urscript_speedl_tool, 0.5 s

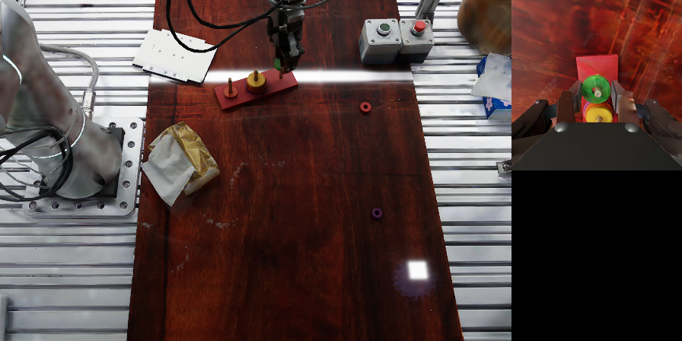R 55 779 570, 1 100 0, 31 0 -95, 35. Camera 847, 0 93 38, 100 0 0

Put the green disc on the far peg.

speedl(in_tool([-0.001, 0.000, 0.031, 0.00, 0.00, 0.00]), a=5)
rq_move(255)
